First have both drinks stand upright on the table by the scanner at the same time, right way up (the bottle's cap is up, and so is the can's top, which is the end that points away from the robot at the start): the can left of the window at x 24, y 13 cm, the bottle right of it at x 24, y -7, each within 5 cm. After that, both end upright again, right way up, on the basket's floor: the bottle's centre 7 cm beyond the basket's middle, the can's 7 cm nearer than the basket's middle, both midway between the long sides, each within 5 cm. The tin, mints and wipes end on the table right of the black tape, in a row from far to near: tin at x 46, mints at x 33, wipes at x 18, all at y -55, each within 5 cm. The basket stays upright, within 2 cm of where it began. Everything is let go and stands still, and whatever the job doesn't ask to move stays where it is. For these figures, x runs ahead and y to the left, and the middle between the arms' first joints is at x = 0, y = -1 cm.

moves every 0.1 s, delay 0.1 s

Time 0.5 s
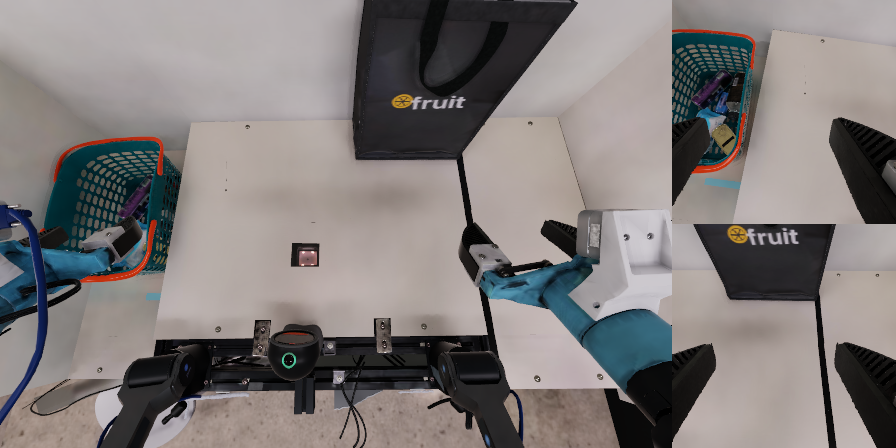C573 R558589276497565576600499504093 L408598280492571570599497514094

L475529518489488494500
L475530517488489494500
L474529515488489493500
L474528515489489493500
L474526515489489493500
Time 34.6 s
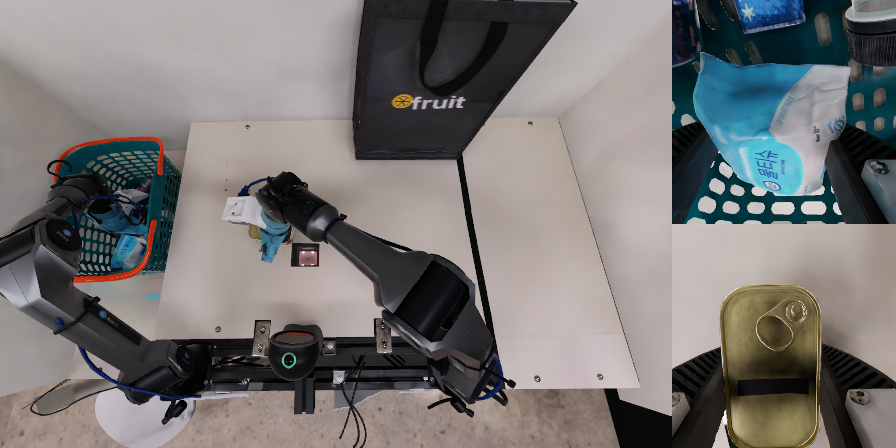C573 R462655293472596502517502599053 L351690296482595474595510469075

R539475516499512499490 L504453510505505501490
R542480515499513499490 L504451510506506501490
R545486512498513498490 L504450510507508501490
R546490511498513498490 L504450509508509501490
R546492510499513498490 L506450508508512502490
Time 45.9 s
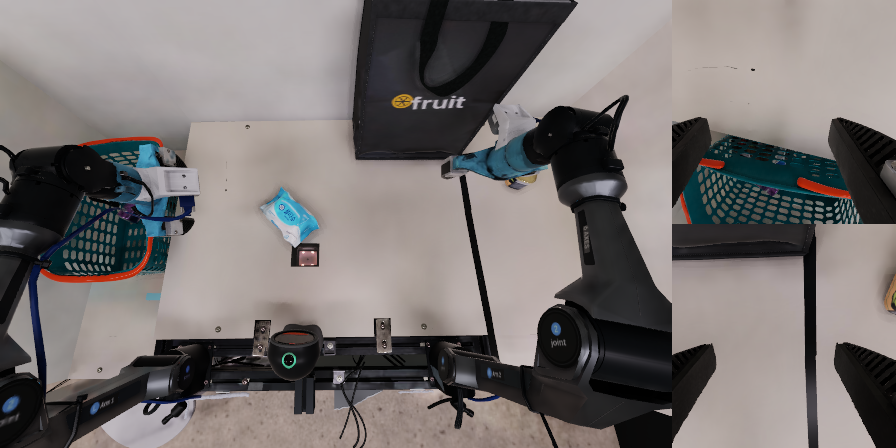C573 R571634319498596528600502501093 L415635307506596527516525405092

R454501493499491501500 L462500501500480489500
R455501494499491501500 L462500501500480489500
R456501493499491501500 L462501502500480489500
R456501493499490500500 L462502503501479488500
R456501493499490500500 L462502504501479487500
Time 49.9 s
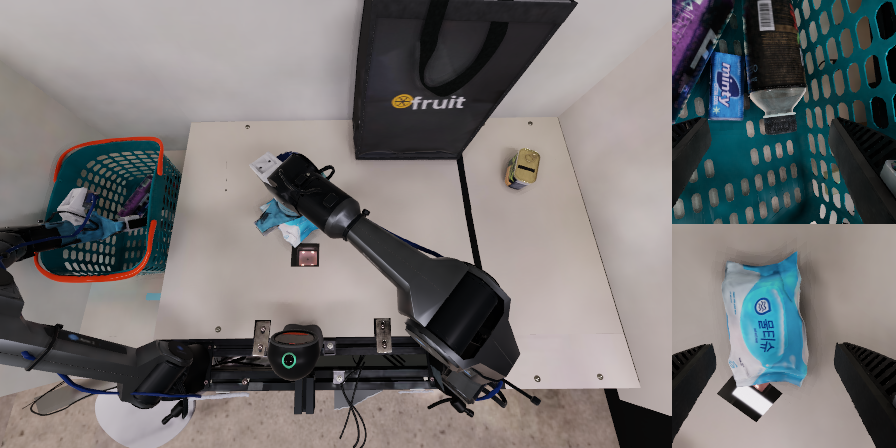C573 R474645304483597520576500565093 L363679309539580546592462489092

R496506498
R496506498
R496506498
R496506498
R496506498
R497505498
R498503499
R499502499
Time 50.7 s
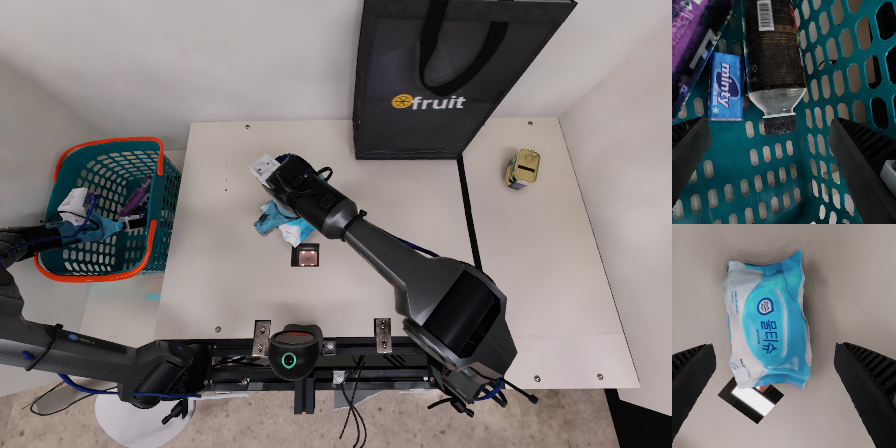C573 R474646303484597520575500566093 L363679309539579546592461489092

R499502499
R499502499
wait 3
R493510501 L505510500500497494460
R487517504 L509520500499494489460
R485523506499500501500 L512524500499492485469
R485523507500501502500 L512523501499492484488
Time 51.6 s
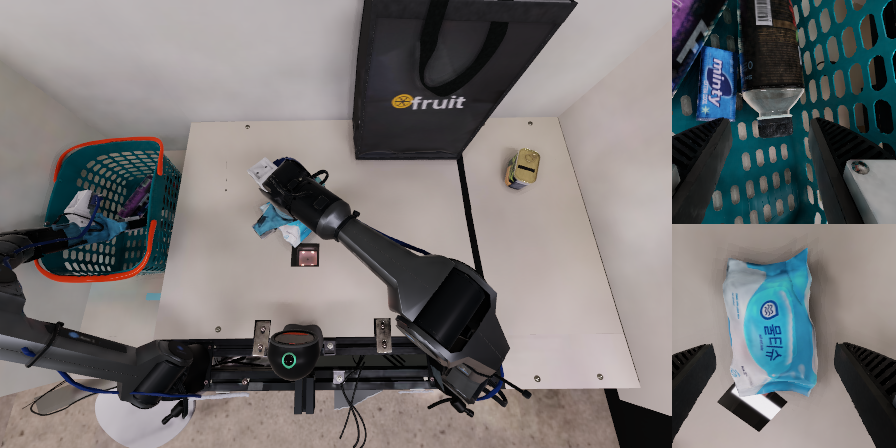C573 R471652304485597518575499566093 L366685310545576548588452494051

R489513506 L508514501499494489500
R491510505501501503500 L508511503500497494500
R494510504 L507510504500498497500
R496509503 L505509503
R497511501 L505510503
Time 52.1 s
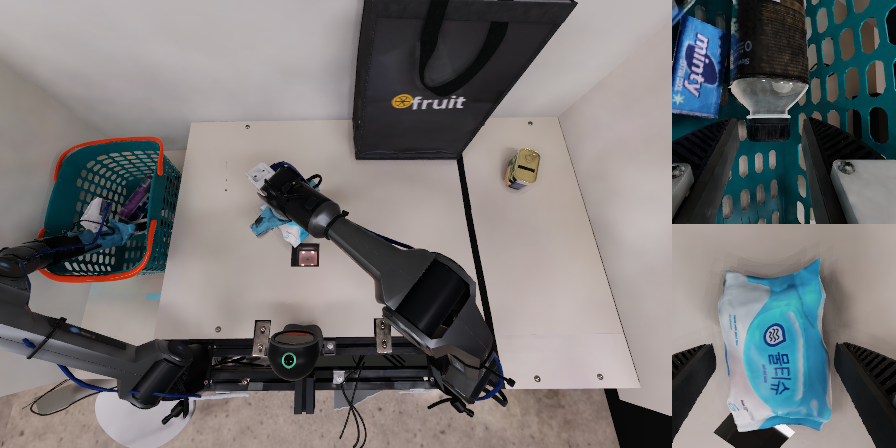C573 R468658306483597520576500566093 L369690310550570550582442499048

R498510501 L505510503
R498510501 L505510504
R499509501 L504509504
R499507501 L503507503
R499507501 L503507503
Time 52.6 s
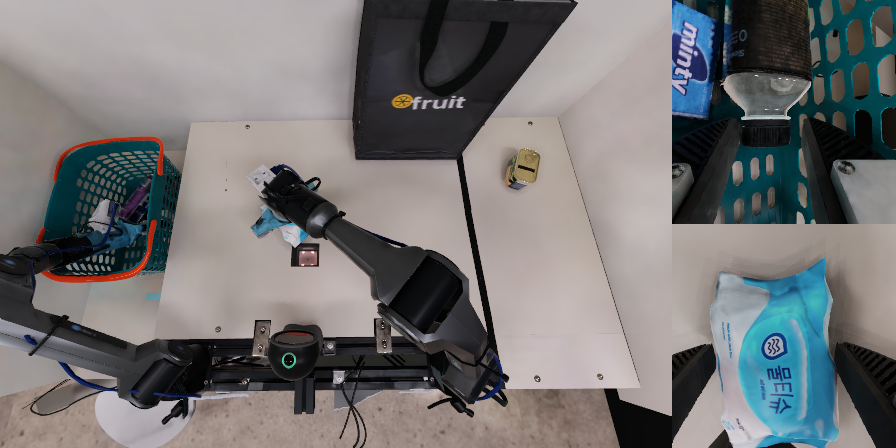C573 R467662306483596520575500566093 L372693310551570551581442499048

R499508500 L503508503
R499507500 L503508503
R499504500 L502506502
R500502500 L500504502
L499503502
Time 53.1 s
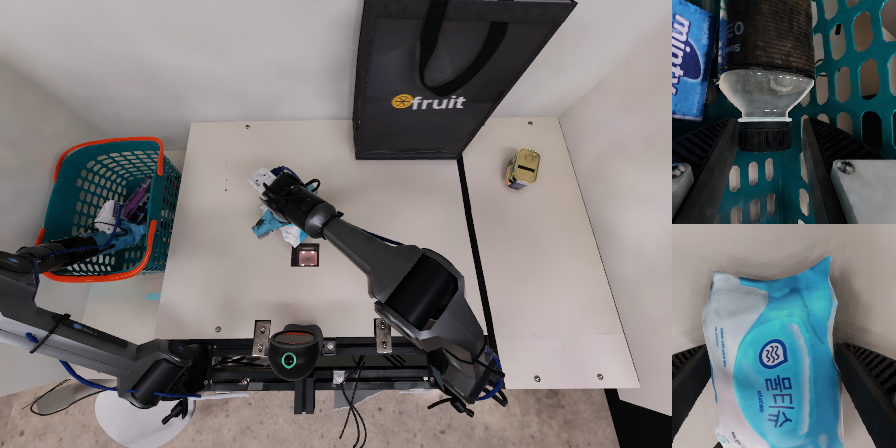C573 R467664307483597520575500566093 L373695311551570551581442499048

L499502502
L499502502
L499502502
L499502502
L499502502
L499502502
L499501502
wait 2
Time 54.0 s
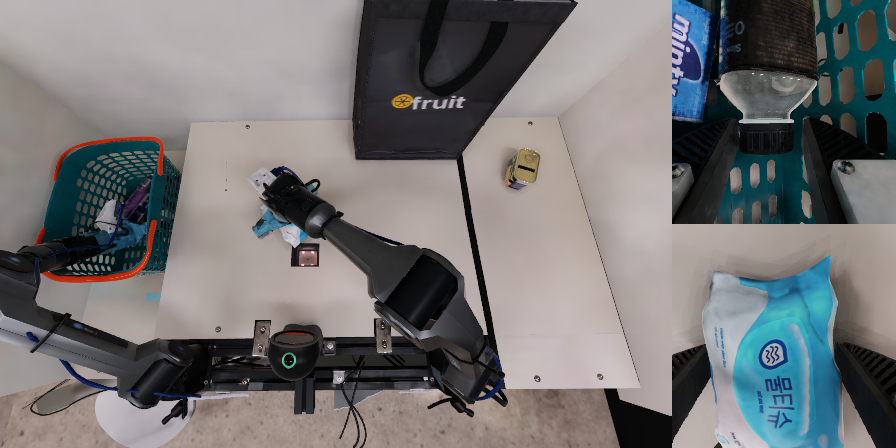C573 R467664307483597520575500566093 L373695311550571550582443499048

hold
hold
R500500500500500500460 L499500500500500501460
R500500500500500500460 L499500500500500501460
R500500500500500500460 L500499500500500500464
R500500500500500500460 L500499500500500500464
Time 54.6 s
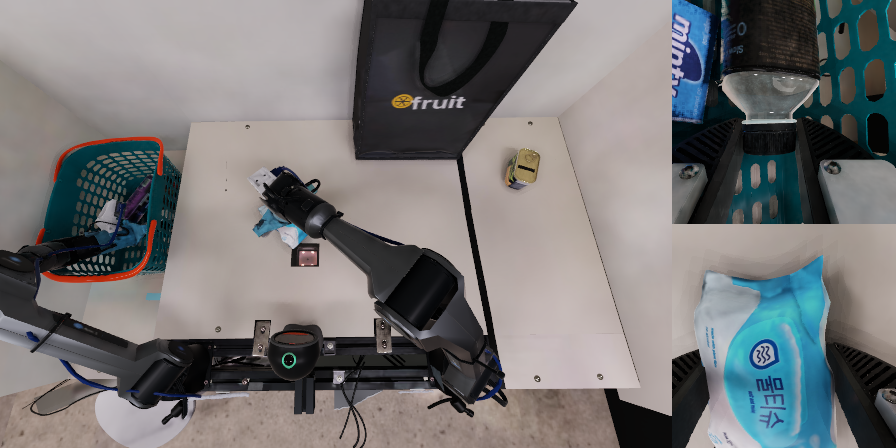C573 R467664307483597520575500566076 L373696311550571550582443499037

R500500500500500500460 L500499500500500500464
R500500500500500500460
R500500500500500500460
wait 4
R500491500 L497491498
R500481500 L494482497
R508471499499502500490 L492472495
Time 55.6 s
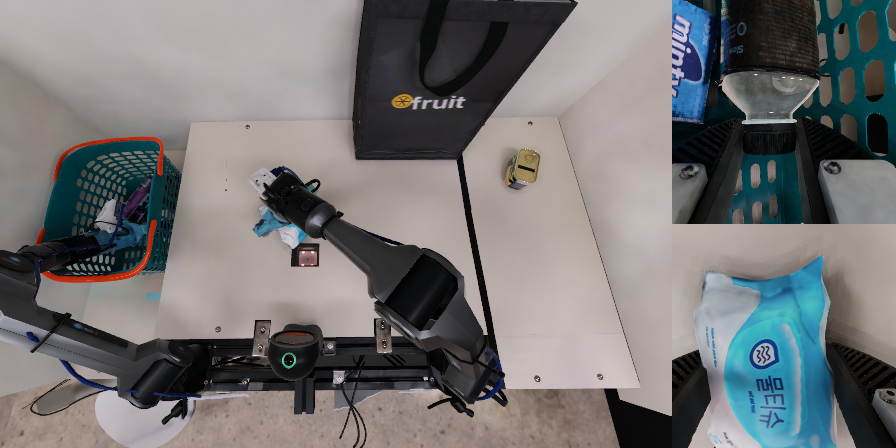C573 R467664306483597519575500566075 L372694311549571550582443500037

R515462499499504500490 L490465494501499500490
R525459499499507501490 L490459493500498499490
R532460500499510501490 L490456492500496499490
R538468498498511501490 L494455492499494499490
R542477495497512500490 L496454493499493499490
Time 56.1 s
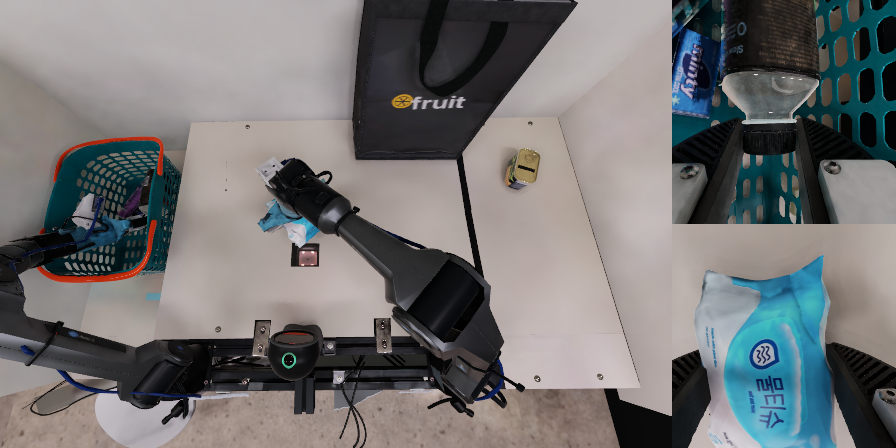C573 R477652305486598517581501559075 L368679310546572552583444504037

R544482494496512499490 L500455492498492498490
R543484493496512499490 L504455492498492497490
R543485493497512500490 L507456493498491497490
R543485493498512500490 L509456493498491497490
R543487493498512500490 L512457493498490496490
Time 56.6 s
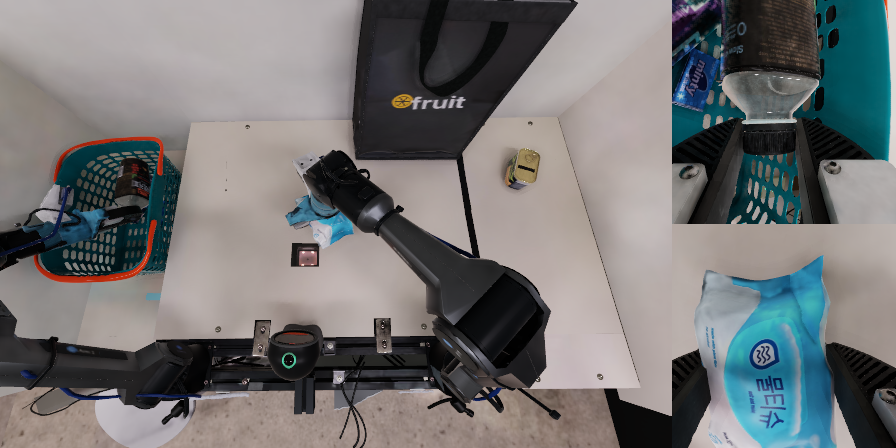C573 R495649302491599513590502544075 L369661308540572557580443516037

R543488493498512500490 L515458494498491496490
R544489492498513500490 L519460495497491496490
R544490492498513500490 L523462495497491496490
R543490491498513500490 L526464495497492496490
R543491491499512500490 L529466495497492495490
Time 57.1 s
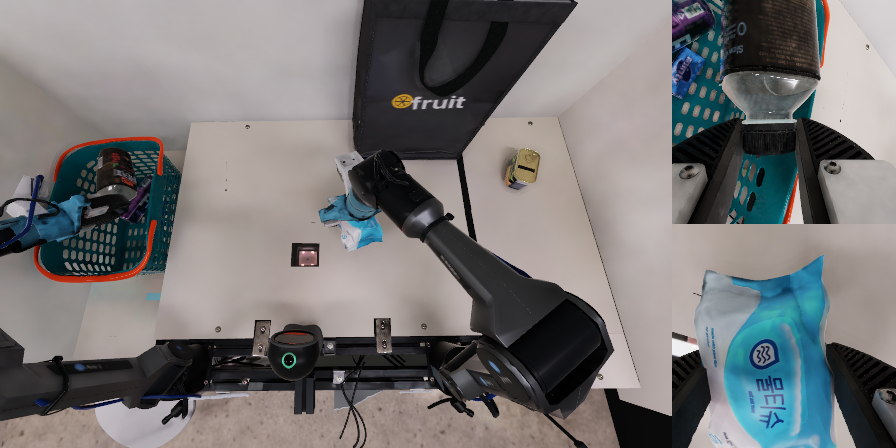C573 R513647300494599511596503528075 L376644307535572560574440529037

R543492490499512500490 L532469495496493495490
R543493491499512500490 L534472495496493494490
R543493491500512500490 L536475494495493494490
R543493491500512500490 L537477494495493494490
R543494490500512500490 L539480494495494493490
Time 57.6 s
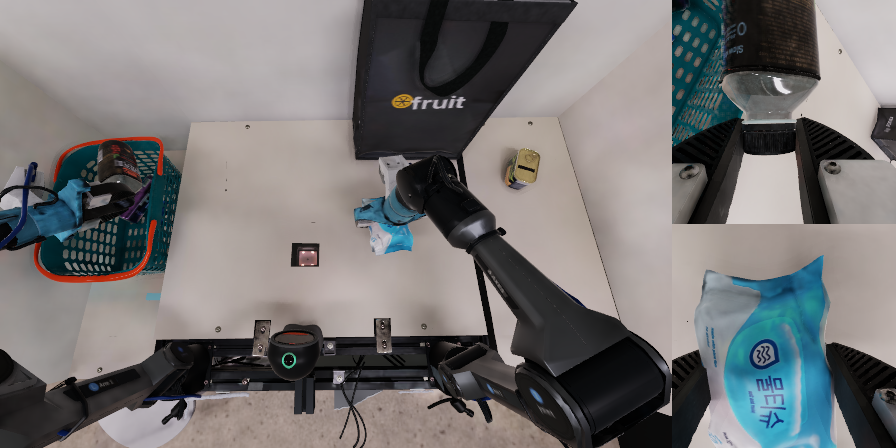C573 R531646296496599510599503511075 L390632307534573560566436540037

R542494490500512500490 L539482493495495493490
R542495490501512500490 L539485493494495492490
R542495490501511500490 L539487493493495492490
R542495490501511500490 L540489492492495491490
R542495490502511499490 L541490492492495491490
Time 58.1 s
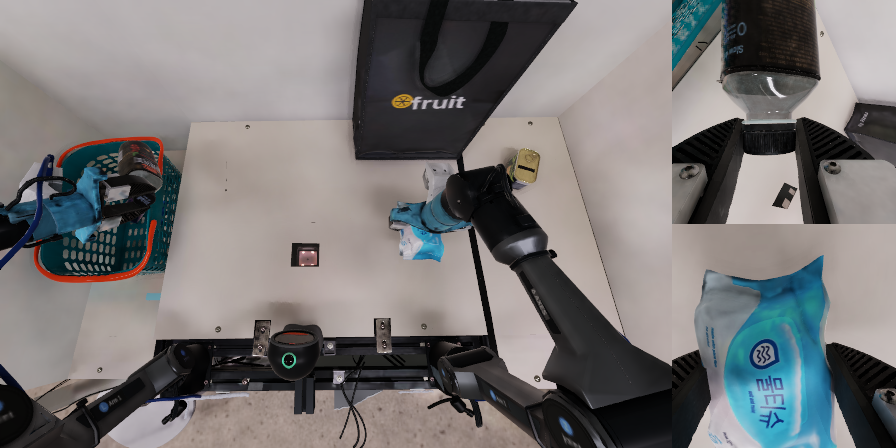C573 R547645292498599510600503494075 L405626305538573557557433548037

R542496490502512499490 L541491491492496491490
R542496490502512499490 L541492491492496491490
R542496490503511498490 L540493491491496491490
R542496490503511498490 L540493491490496490490
R542497490503511498490 L540494491490496490490
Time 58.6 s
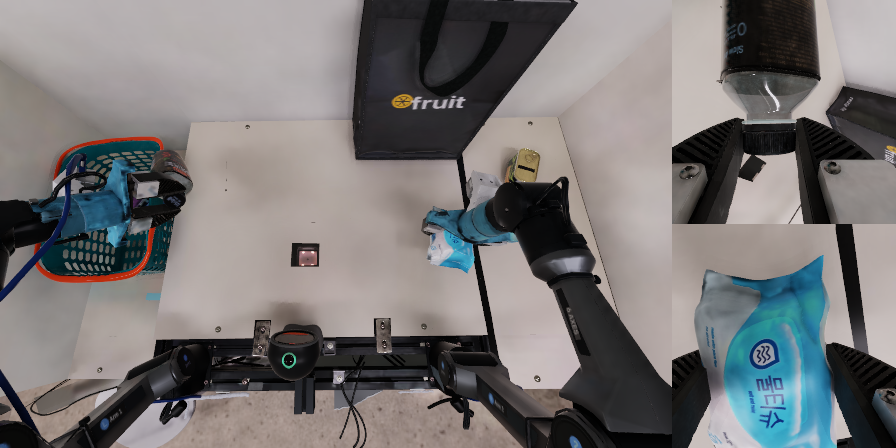C573 R566645287501599511596502474075 L425623302546574550543433560037

R543497490503511498490 L540494490490497490490
R543497490503511497490 L540494490489497490490
R542497490503512497490 L539494489489497490490
R542497489504512497490 L539493490488497490490
R543497488504512497490 L539492490489497491490
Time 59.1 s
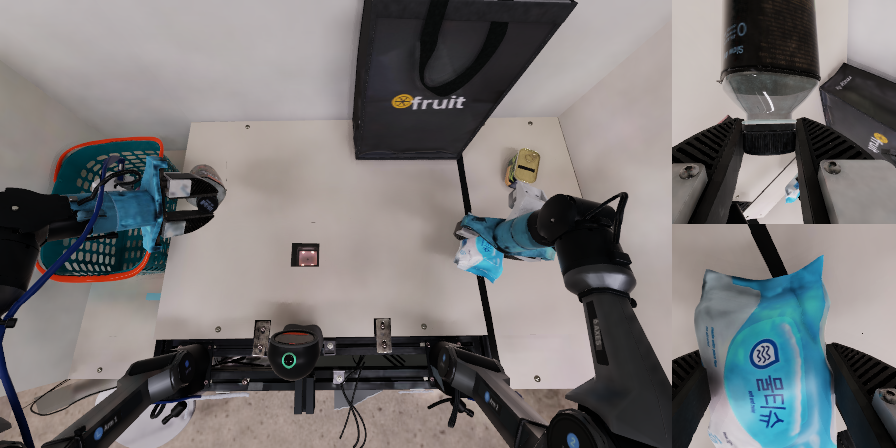C573 R583646282505599512590501456075 L442622298555573540530438572037

R544498488504511496490 L540490490488498490490
R543498488503511496490 L540490491488498490490
R543499488503511496490 L540489492488498490490
R543500488503511497490 L542490492487498490490
R543503488503511497490 L542490492486498489490
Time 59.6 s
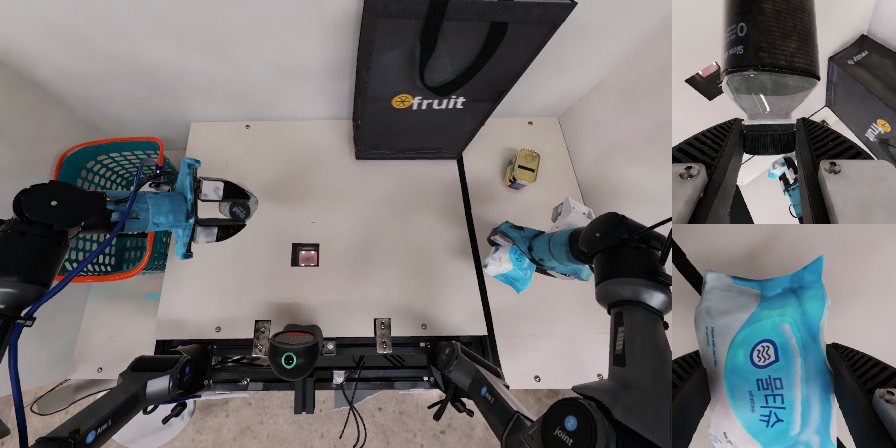C573 R600647276511598514580500440075 L459619293564572528521449583037

R543504488504511496490 L542490492486498489490
R542505489504511496490 L542490492485498489490
R542507489504512496490 L542489492485498490490
R540512488504511497490 L542490492485498490490
R538516489504510497490 L542490491484499490490
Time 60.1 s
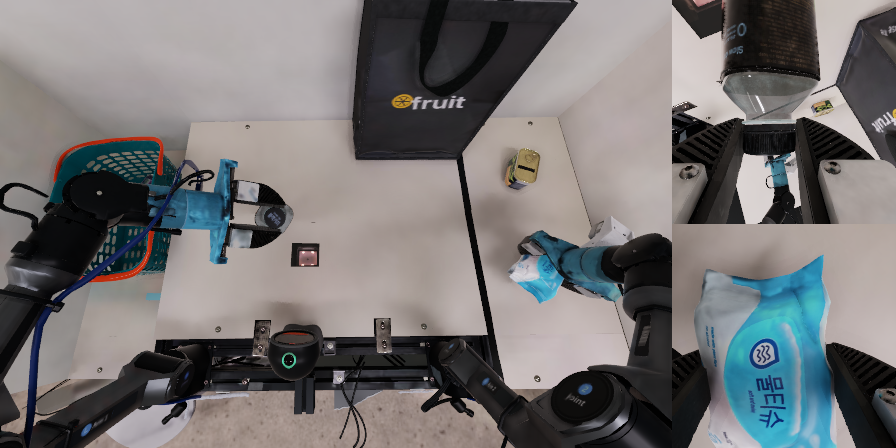C573 R616651271517597516568500427075 L477617288573567514514466593037

R529519492503507497490 L542492491484499490490
R522521495502505497490 L543493492484498490490
R513520498502502498490 L543495492484498491490
R508519500 L543497493484497491490
R505515501 L540504495485497492490
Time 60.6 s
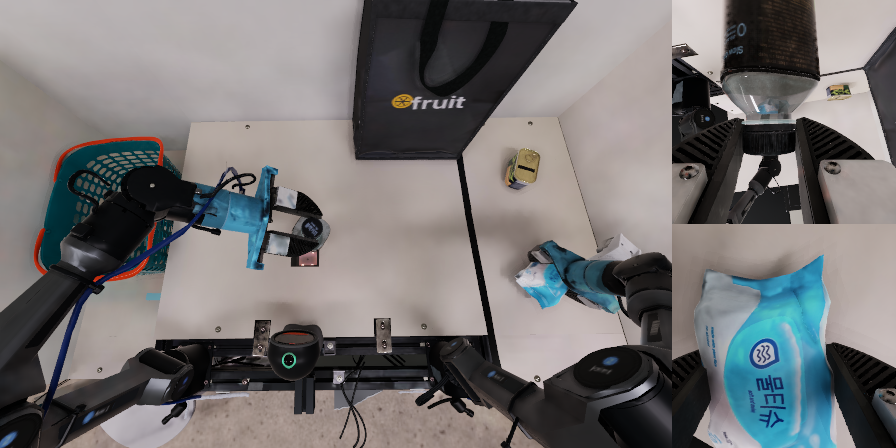C573 R624661268519597517563501422075 L494617282580559498511488599037

R504511502 L535509497487497492490
R504505501 L525508500491498494490
R504501501 L517512501494498496490
R503500501 L511515501496498498490
R503500500 L508515501497499498490
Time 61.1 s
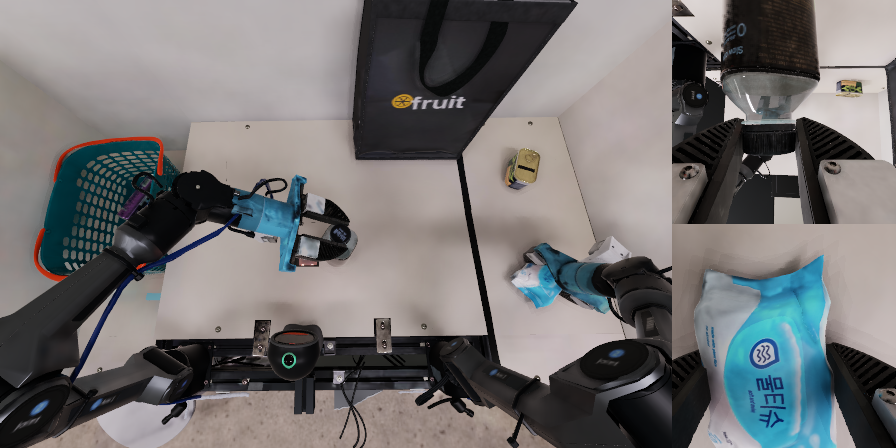C573 R624664269520596517563501422075 L504622281585553493508500600037

R503500500 L505514502
R502500500 L503512503
R502500500 L502511503
R502500500 L501510504
R502500500 L501510504
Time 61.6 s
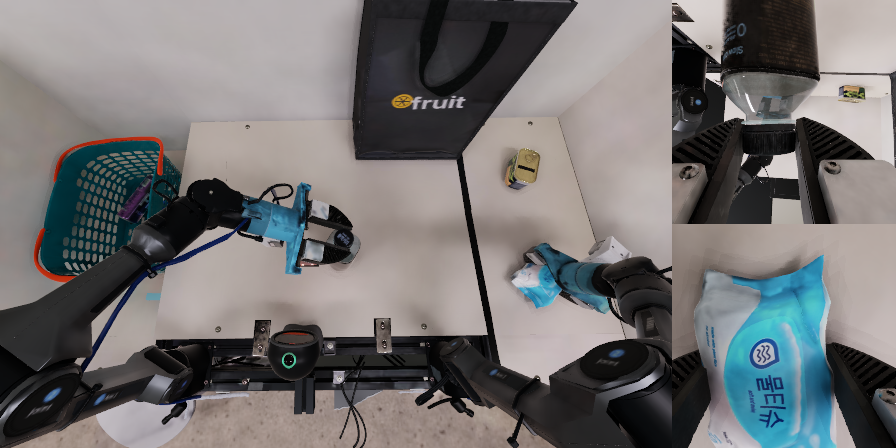C573 R624664269520596518563501422075 L505627280585552492508502600037

R502500500 L501509503
R502500500 L501509503
L501506503
L501503503
L501502503
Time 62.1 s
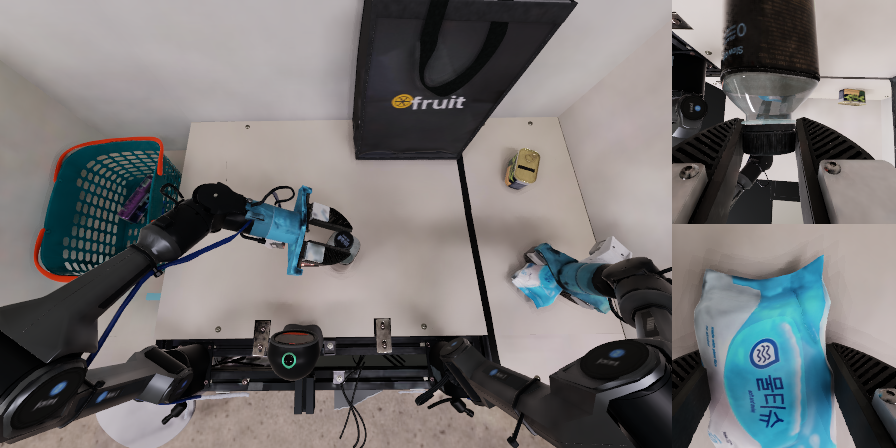C573 R624664269520596518563501422075 L505629280585552492508502600037

L501502503
L501502503
L500501503
L500502503
L501502503
L500502503
L500501503
L500502503
L501501503
L500502503
L500502503
L500502503
L500502503
L500502503
L500501502
L500501502
L500501502
L500501502
L500501502
L500501502
L500501502
hold
R500500500500500500519 L500501501500499501540
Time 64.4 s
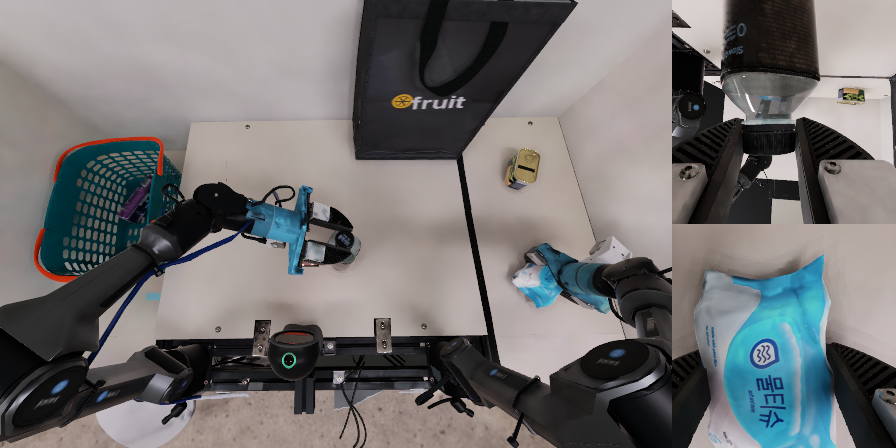C573 R624664269520596518563501422075 L506629281586551492508502600037

R500500500500500500519 L499501501500499501540
R500500500500500500515 L500501501500500501540
L500500499500501500531
R500498501 L500499498500501500516
R500498501 L499498498501501500507
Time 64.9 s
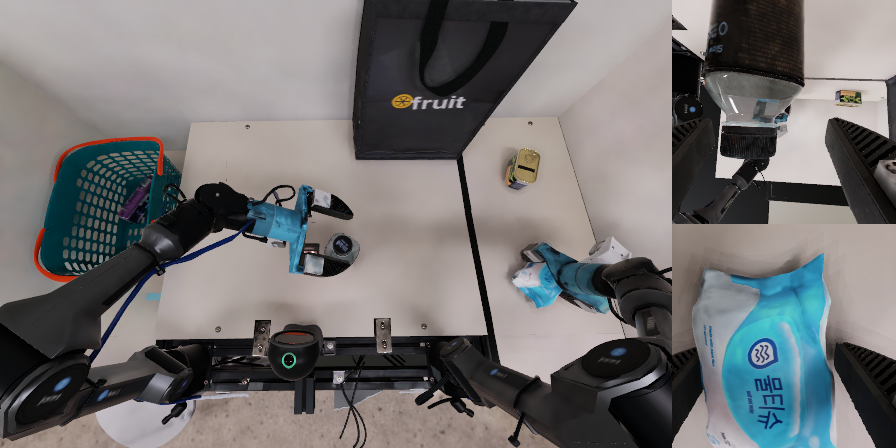C573 R624664268520596517563501422093 L506630282585552493507502600092

L499497498
L500497498
L499497498
L499497498
L500497498
R500488501 L491492499
R500478501 L482487500
R499470500 L473482499
R498467499 L468478498
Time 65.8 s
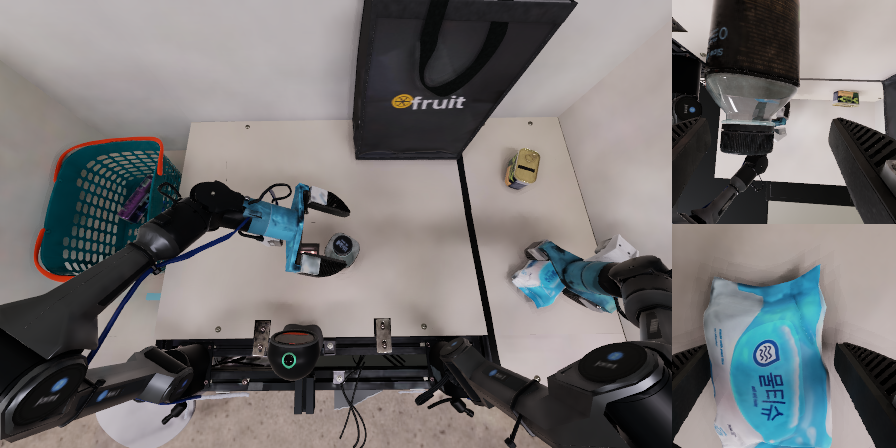C573 R625658269521596519563501422093 L502629283585552494506501600093

R495465499499499499500 L464481499502500502500
R492463499499497498500 L461484500504499505500
R486464502499494497500 L459490503507497508500
R481465505500492496500 L458495505508496510500
R474471509500490496500 L458500506508495511500
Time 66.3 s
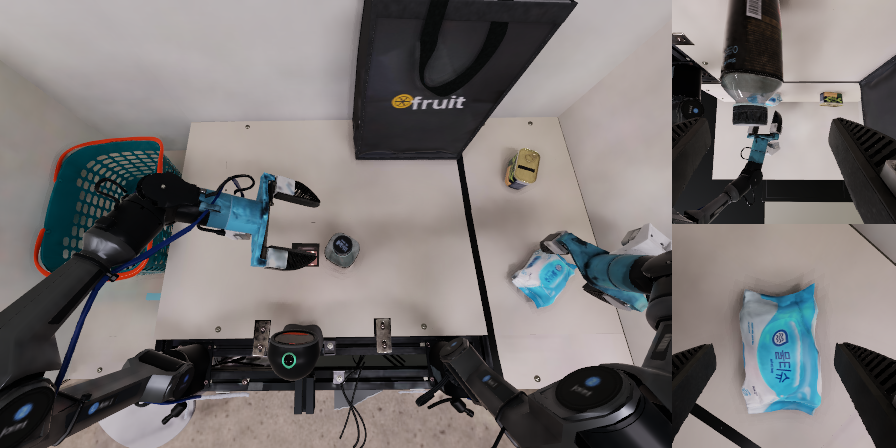C573 R622643271523595521566500425093 L486624286582558502501495600093

R470476511501489496500 L458503506508495511500
R466482513501488497500 L458505506507496512500
R464486513502487497500 L457506507507496513500
R462491513502486498500 L457507508507496513500
R461494512501486498500 L458506508507497513500
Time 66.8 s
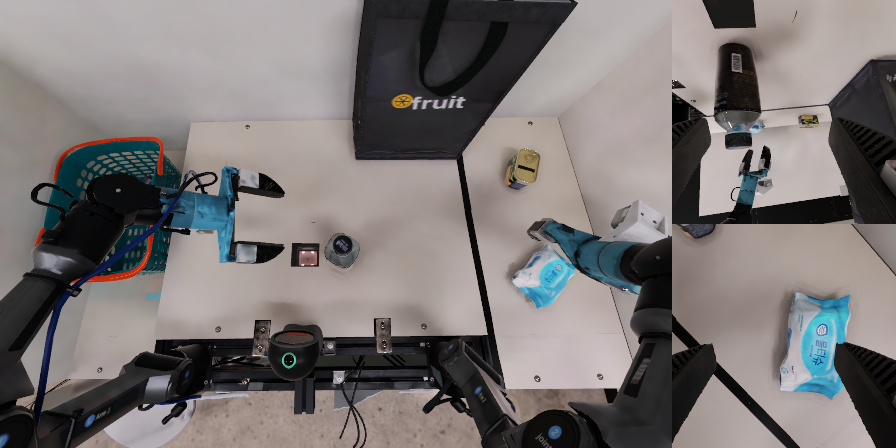C573 R610633278525592531578499438093 L469626291570569515495484599093

R460495513502486498500 L458505508506497513500
R460496513502486498500 L458505508506498514500
R462496512502486498500 L458503509507498514500
R463496512503486498500 L457502509507499514500
R463495513503486498500 L457501510506499514500
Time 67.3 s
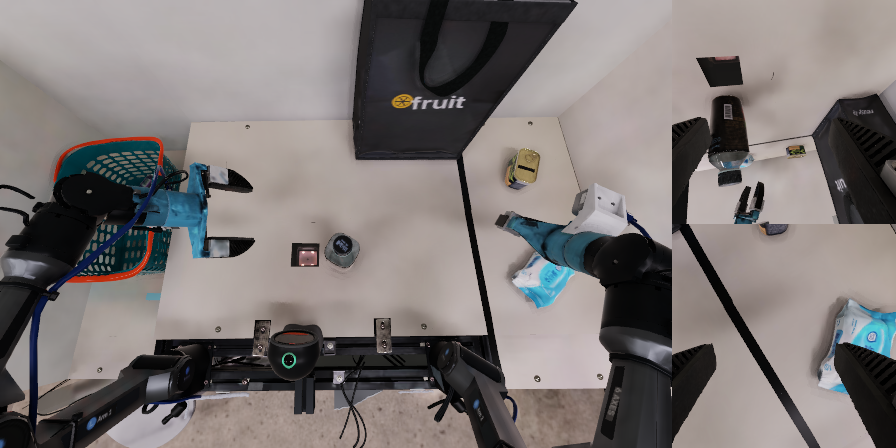C573 R593630285520589541590500456093 L452630296556579523492477597093

R463495514504486497500 L457501510506499514500
R464494514505485497500 L457501510505500514500
R465494514505485497500 L457501509504500514500
R469495512504487497500 L456501509503500514500
R473496511504489498500 L456503509502500513500
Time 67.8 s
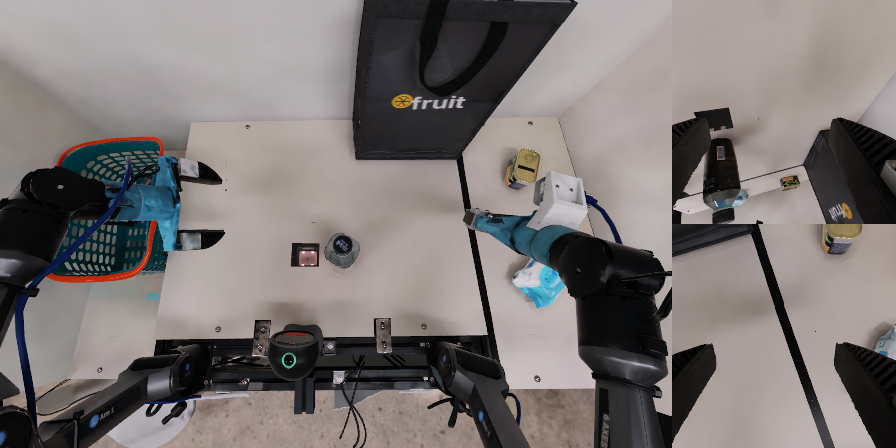C573 R579627290513586550597500474093 L437631300542586530494470595093

R481498507503492498500 L456504508502500513500
R487499505502494498500 L456503508501500513500
R493501502501497498500 L456502508501500514500
R498502500 L456502508500501514500
R500503499 L455503508499501513500
